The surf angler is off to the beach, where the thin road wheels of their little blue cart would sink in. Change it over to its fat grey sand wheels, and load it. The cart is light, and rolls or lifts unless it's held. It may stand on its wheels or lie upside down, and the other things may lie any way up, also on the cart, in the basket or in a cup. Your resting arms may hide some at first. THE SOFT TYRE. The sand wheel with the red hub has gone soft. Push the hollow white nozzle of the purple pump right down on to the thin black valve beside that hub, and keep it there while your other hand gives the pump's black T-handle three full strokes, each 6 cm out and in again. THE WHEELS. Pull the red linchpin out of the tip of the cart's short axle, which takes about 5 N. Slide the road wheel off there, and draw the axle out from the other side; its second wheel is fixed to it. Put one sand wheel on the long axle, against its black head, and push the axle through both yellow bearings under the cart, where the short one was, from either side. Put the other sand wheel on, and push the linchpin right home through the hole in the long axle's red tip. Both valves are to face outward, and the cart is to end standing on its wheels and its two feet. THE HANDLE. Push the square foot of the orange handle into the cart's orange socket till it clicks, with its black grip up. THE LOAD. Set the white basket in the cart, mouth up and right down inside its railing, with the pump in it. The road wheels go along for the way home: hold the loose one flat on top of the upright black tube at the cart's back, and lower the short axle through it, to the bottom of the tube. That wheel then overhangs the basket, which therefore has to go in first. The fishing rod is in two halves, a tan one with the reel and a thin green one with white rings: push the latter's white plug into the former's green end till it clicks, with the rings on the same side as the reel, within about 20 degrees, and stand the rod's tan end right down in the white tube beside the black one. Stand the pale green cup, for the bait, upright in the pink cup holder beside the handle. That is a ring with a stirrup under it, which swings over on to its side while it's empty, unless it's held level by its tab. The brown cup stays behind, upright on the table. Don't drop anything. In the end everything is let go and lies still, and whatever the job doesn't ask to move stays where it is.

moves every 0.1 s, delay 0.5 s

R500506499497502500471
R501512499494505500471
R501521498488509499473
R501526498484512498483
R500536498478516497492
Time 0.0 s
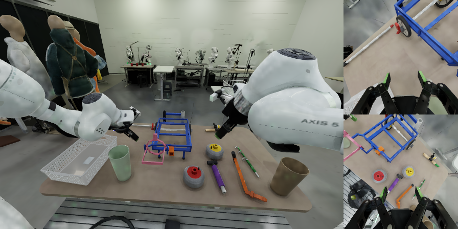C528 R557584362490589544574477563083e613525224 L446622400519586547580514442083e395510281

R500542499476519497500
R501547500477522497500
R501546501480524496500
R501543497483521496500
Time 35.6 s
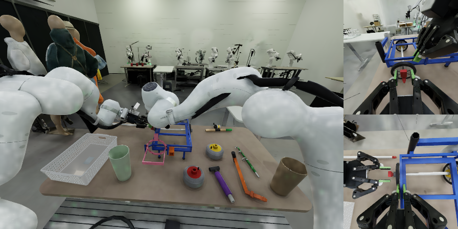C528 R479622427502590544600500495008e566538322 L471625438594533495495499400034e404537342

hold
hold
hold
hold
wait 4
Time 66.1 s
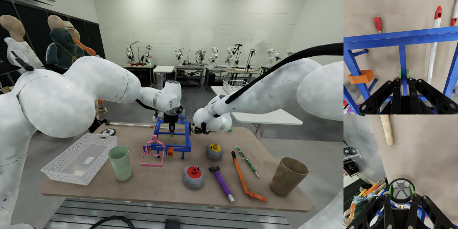C528 R540630435472582549496550414050e592522312 L504630416499600505504495600015e435531319

R500500501500500500462
R499500500500500500471
R499500501500500500474
R499500501500500500474
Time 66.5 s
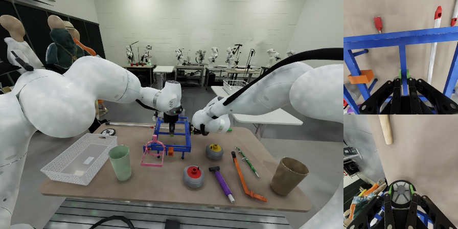C528 R539632436471582549496550414043e591523314 L504630416499600505504495600015e435531319

R500500501500500500474
hold
hold
hold
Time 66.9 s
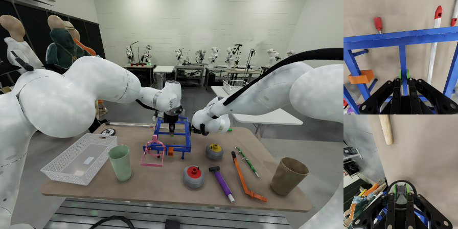C528 R539632436471582549496550414026e592523314 L504630416499600505504495600015e435531319

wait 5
R509500500
R519500499
R534500498
R542499497
R544498496
R542498495
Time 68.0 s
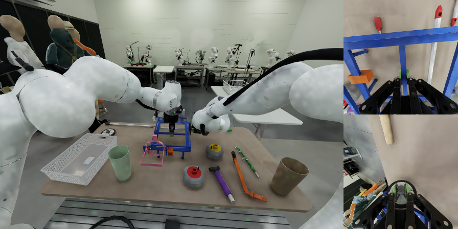C528 R540632437471582549496550414026e592523314 L504630416499600505504495600015e435531319

R541498495
R541498495
R542498496
R541499495
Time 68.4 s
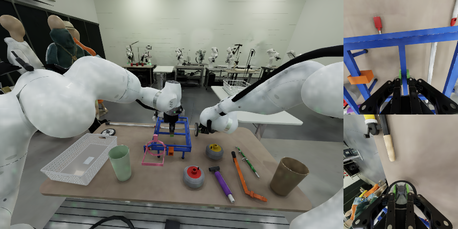C528 R555633437472582549496550414026e599522313 L504630416500600506504494600015e435531319

R541499495
R541499495
R541499496e505497492
R540499496e504498494
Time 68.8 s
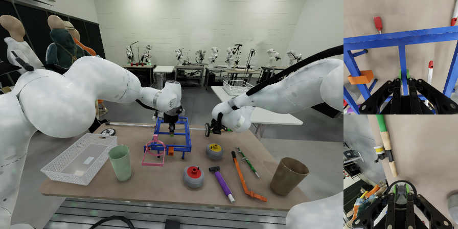C528 R573632436472582549496550414026e607521310 L504630416499600505504495600015e435531319

R539498496
R541498496499501500490
R543494489492506502490
R541488483486510503490
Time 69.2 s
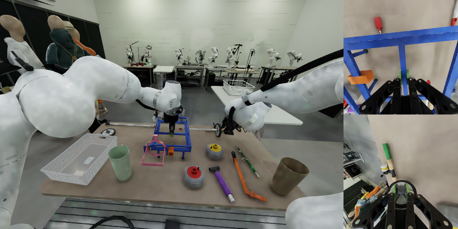C528 R592633435472582549495550414026e613520307 L504630415499600505504495600015e435531319

R536481475481513503490
R532481473479515503490
R526484470478517503490
R523484469478518503490
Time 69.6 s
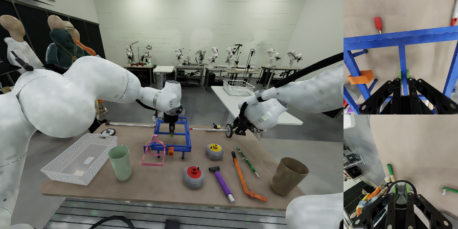C528 R611632433472583548493548413026e616520304 L504630416499600505504495600015e435531319

R515485466479519503490
R511486464480520503490
R504490462482521504490
R499493460484522504490
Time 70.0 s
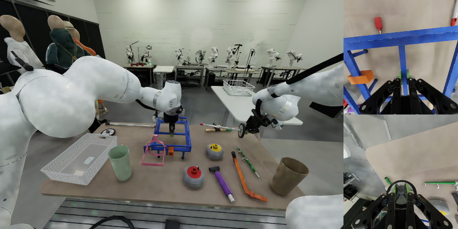C528 R627626423476592529471522407026e614517299 L504630416499600505504495600015e435531319

R495499458487523505490
R493504456490524505490
R496512456494523507490
R499515457496523508490
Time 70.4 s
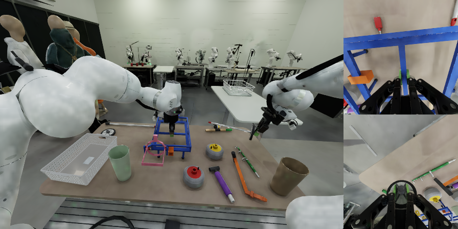C528 R634620408476597507443492418026e613516296 L504630416499600505504495600015e435531319

R504517464497518507490
R506516471497513506490
R504511483498509504490
R504508488498505502490
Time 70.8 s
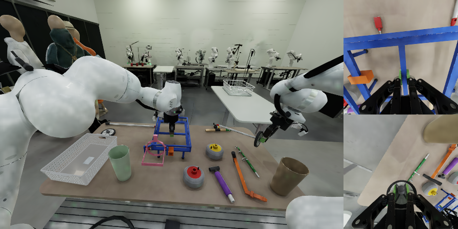C528 R633621390469595498420473446026e608513290 L504630416500600505504495600015e435531319

R500502495
R498500499
R498499500
R498499500
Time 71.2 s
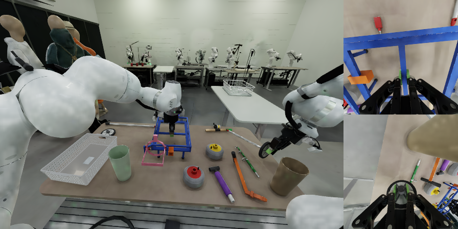C528 R635628376460592501412463470026e605512284 L504630416500600505504495600015e435531319

R498499500
R498499500
hold
hold
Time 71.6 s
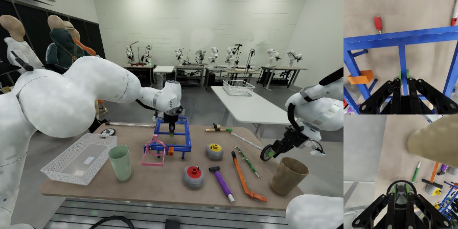C528 R636630374459591501412461473026e606512284 L504630416500600505504495600015e435531319

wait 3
R500505500502501501490
R500511500503502501490
R501515499503502501490
R500515500502502501490
R500508501
R501503501
R501503501500500499522
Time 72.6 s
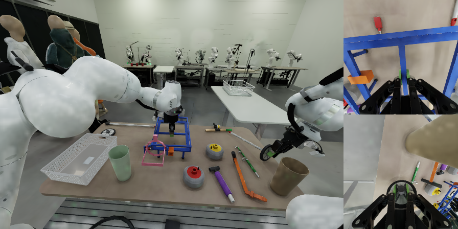C528 R636630374459591503412461473026e606511284 L504630416499600505504495600015e435531319

R501503501500500499522
R501503501500500499522
R500502500500499500515
R501501500500499500506
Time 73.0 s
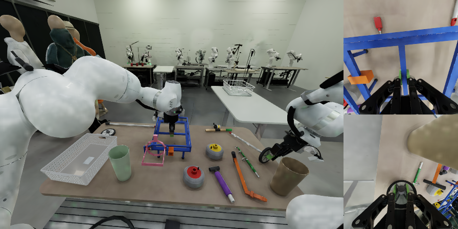C528 R635634374457590506412460474026e606512284 L504630416499600505504495600015e435531319

hold
hold
hold
hold
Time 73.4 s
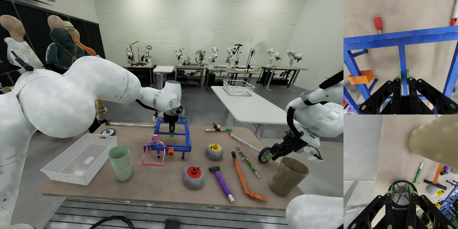C528 R635635374458590506412461474045e606512285 L504630416499600505504495600015e435531319

hold
hold
hold
hold
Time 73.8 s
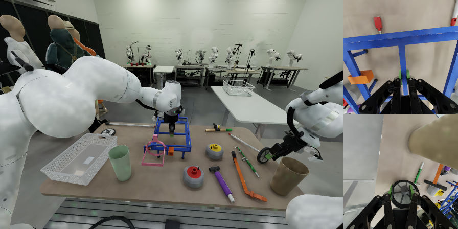C528 R636635374458590506412461473048e607512285 L504630416499600505504495600015e435531319

hold
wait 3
L500504501496500500490
L500508503493500500490
L500514505488501500490
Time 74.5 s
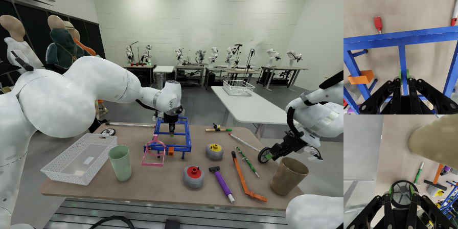C528 R636635374458590506412461473048e607512285 L504630416499600505504495600015e435531319

L501516506486501500490
L501513504488500500490
L502508503492500500490
L502502499497500500490
L502501498
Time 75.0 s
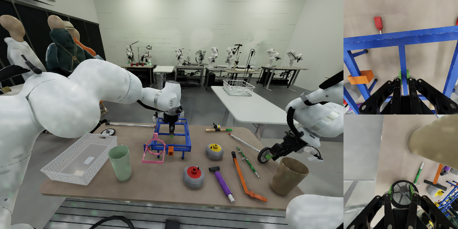C528 R636635374458590506412461473048e607512285 L503632416499600498504502600015e436534322

L501502498499501500522
L501501498499501500522
L501501498499500500522
L500502498499500500513
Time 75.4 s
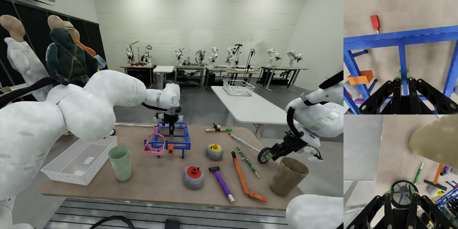C528 R636635374458590506412461473048e607512285 L503637418499599485504515599015e438543331

L500502499
hold
hold
hold
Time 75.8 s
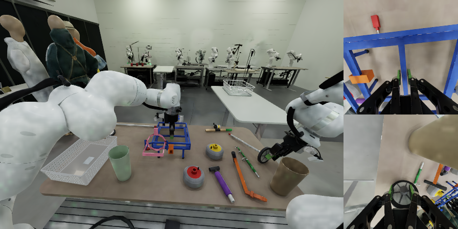C528 R636635374458590506412461473048e607512285 L504637418499599484504516599028e438544331

hold
hold
hold
hold
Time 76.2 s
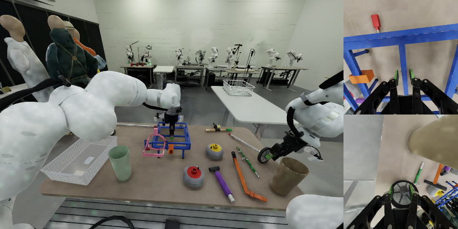C528 R636635374458590506412461473048e607512285 L504637418499599483504517599037e439544331

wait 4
R503493500 L500493501
R506486499 L500485502
R510478498 L499477503
R510477497 L499474503
R509476498500497500500 L497475505500504500500
R507476498501494501500 L496476506500508499500
R496474502502486504500 L484481514500517497500
R485474505504479506500 L474484520501525495500
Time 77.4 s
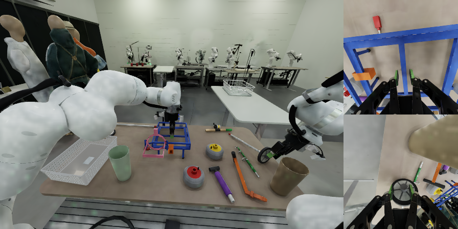C528 R638631374458590506412461473048e606512284 L504633418499599483505517598037e438544331

R470478513505473509500 L463491525501530494500
R462483516507469510500 L460494525502533493500
R458491519508468512500 L460500525502532492500
R458494520509468513500 L460502525503532491500
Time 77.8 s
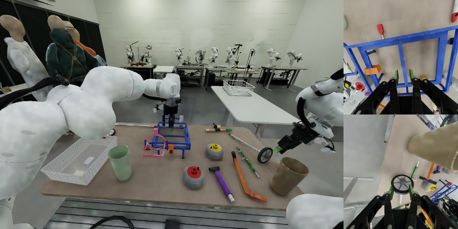C528 R640621373456590504415460465048e605511283 L502623421499599483515517597037e436543332

R458499520509469515500 L460504522503532491500
R459501521509469516500 L462504520503532491500
R460505520510470517500 L463504519504531490500
R461508520511471517500 L464504519504531488500
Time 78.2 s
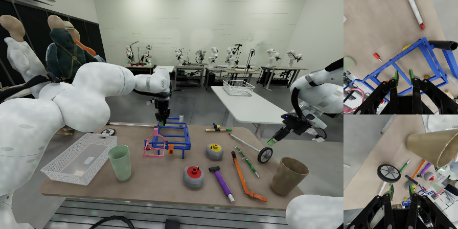C528 R627613378445583491444455430048e609513288 L487619432501599485559511580037e429542336

R460511519511472518500 L464505516505531488500
R459512518511472519500 L465505515505530488500
R460513515510477518500e506528537 L466505514507529487500
R462514511508481516500e500525532 L465505513507529487500
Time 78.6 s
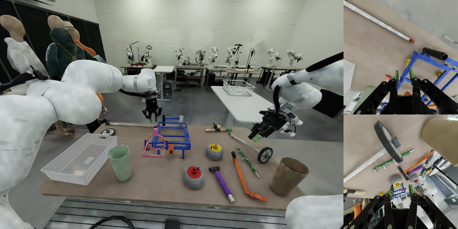C528 R608612386436572473494461408048e617518300 L470621442508599487591498542037e420540340

R465510506506486511500 L464505513509529487500
R469508505504491508500 L466504512510529487500
R480506502503495505500 L466505512511528486500
R485505501501497503500 L464506511511528486500
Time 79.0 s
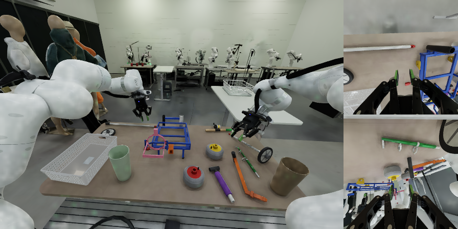C528 R590617394432559456542483411048e624529315 L454623450520597488598479495037e411540343

R492502501 L463506512513528486500
R496500501 L463504512514528486500
L461505512516527486500
L460507512517527486500
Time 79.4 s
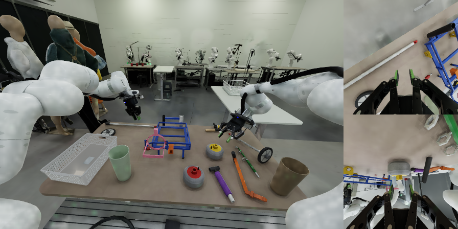C528 R576622396432551448560498420048e624536325 L438624455534593489580465450037e400541346

L461508512517525488500
L464508513516522489500
L472507513514517492500
L477508511511513494500
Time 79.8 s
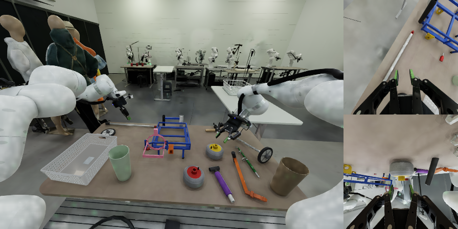C528 R574622396432550447561500421048e624537326 L421627460548587490543467416037e388546350

L486506508508509496500
L491505506505505498500
L496502503502502499500
hold
